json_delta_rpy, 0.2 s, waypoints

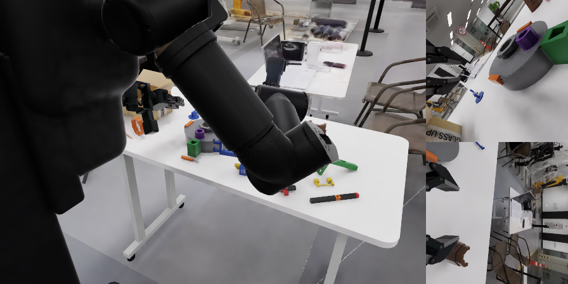R 542 -191 189, 86 21 -47, 24 -97 -1, 76. L 477 167 134, 88 -19 -43, -9 83 -55, 23. Camera -345 -555 631, 70 48 -52, 56 -83 -1

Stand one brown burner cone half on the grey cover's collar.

{"right": {"position": {"x": 19.1, "y": -31.6, "z": -9.7}, "rotation": {"roll": -0.6, "pitch": 0.1, "yaw": -2.5}, "grip": 0.73}, "left": {"position": {"x": 0.0, "y": 0.0, "z": -0.1}}}
